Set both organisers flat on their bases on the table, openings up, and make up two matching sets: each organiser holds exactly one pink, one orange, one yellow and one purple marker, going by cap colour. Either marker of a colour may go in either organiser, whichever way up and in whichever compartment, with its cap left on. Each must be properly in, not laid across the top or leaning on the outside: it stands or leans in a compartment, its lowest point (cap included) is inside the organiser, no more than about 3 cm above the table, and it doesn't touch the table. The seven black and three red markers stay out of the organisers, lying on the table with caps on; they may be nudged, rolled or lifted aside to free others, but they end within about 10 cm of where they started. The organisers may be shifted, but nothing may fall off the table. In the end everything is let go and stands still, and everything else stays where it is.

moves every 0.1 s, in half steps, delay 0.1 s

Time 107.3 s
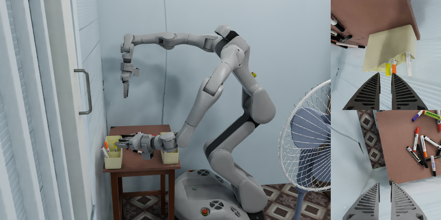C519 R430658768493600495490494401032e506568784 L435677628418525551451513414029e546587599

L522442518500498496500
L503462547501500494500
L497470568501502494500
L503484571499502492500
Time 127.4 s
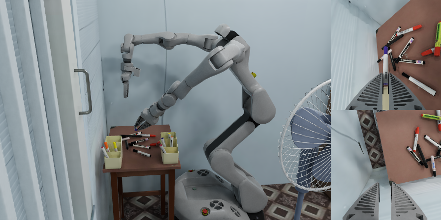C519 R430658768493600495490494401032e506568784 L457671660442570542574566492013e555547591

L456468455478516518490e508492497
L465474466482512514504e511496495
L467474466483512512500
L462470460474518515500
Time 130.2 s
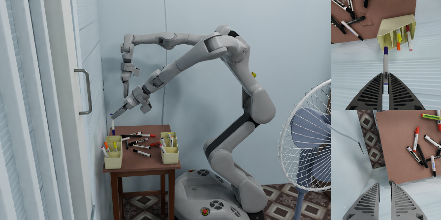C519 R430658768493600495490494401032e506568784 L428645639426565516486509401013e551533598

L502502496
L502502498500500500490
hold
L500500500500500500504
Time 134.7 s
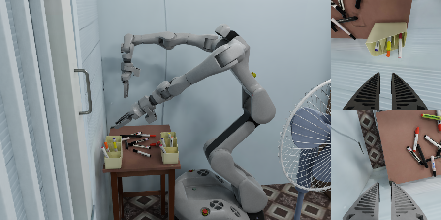C519 R430658768493600495490494401032e506568784 L433653627421560512497516401030e560545589

hold
hold
hold
hold
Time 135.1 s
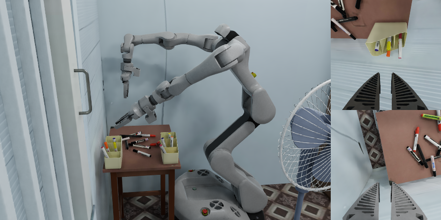C519 R430658768493600495490494401032e506568784 L433653627421560512497516401030e560545589

done
